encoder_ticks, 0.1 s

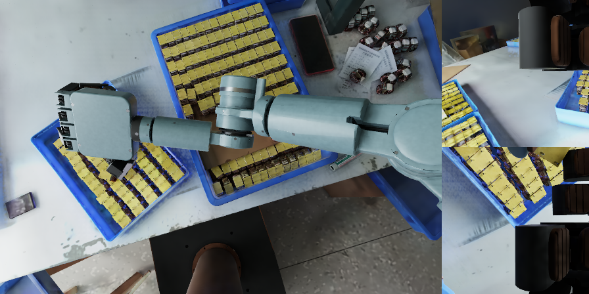R joints 161 -101 -35 39 -103 -39 -17, 458 96 118, 49 -8 -87, -63 -72 -29, 20, tips -70 -78 103, -75 -114 112, -48 -112 104, -14 -82 62, 5 -92 53. L joints -94 -51 -125 79 -104 -132 -17, 362 422 170, 93 0 -37, 0 -100 -1, 147, tips -81 47 121, -118 210 87, -92 222 82, -12 82 61, 8 91 53. Camera 251 -91 594, 20 -6 -98, -28 -96 0
3879,904,1648,2495,876,1606,1856,20,-70,-78,103,-75,-114,112,-48,-112,104,-14,-82,62,5,-92,53,976,1466,620,2948,862,550,1853,147,-81,47,121,-118,210,87,-92,222,82,-12,82,61,8,91,53

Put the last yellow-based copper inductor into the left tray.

3842,883,1606,2410,856,1560,1913,17,-70,-78,103,-75,-114,112,-47,-111,104,-14,-81,62,5,-92,53,976,1466,620,2948,862,550,1853,147,-81,47,121,-118,211,87,-92,222,82,-12,82,61,8,92,53
